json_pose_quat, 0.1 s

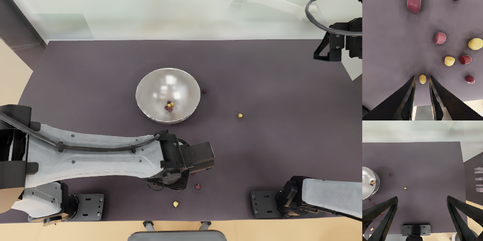R 279 -357 310, 47 0 -88, 0 -100 0, 98. L 72 25 15, 0 2 -100, -22 -97 -2, 29. Camera -33 -2 617, 45 -2 -89, -2 -100 1
{"right": {"position": [0.279, -0.357, 0.310], "rotation": [0.002, -0.970, 0.001, -0.242], "gripper": 0.098}, "left": {"position": [0.072, 0.025, 0.015], "rotation": [0.011, -0.994, 0.112, 0.004], "gripper": 0.029}}

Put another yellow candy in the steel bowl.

{"right": {"position": [0.279, -0.357, 0.311], "rotation": [0.001, -0.970, 0.001, -0.243]}, "left": {"gripper": 0.027}}
